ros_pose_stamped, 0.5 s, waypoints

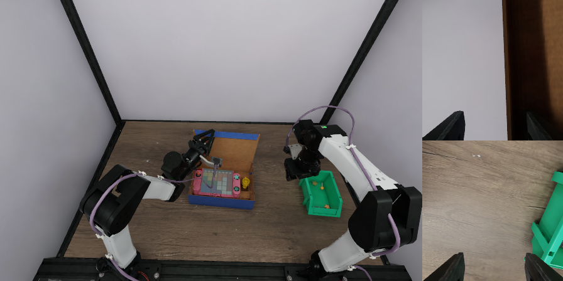R 295 -263 155, 7 1 -100, 20 -98 0, 42. L 398 46 264, 73 -62 29, 36 -2 -93, 41. Camera -130 48 804, 68 0 -73, 2 -100 1
right_pose: {position: {x: 0.2948, y: -0.2629, z: 0.1549}, orientation: {x: -0.994, y: -0.101, z: -0.037, w: 0.002}}
right_gripper: {position: 0.0422}
left_pose: {position: {x: 0.3978, y: 0.0460, z: 0.2642}, orientation: {x: -0.191, y: 0.564, z: -0.688, w: 0.415}}
left_gripper: {position: 0.0412}

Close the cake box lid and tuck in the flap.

right_pose: {position: {x: 0.2945, y: -0.2630, z: 0.1551}, orientation: {x: -0.994, y: -0.100, z: -0.037, w: 0.005}}
right_gripper: {position: 0.0419}
left_pose: {position: {x: 0.4029, y: 0.0384, z: 0.2514}, orientation: {x: -0.200, y: 0.578, z: -0.681, w: 0.403}}
left_gripper: {position: 0.0417}
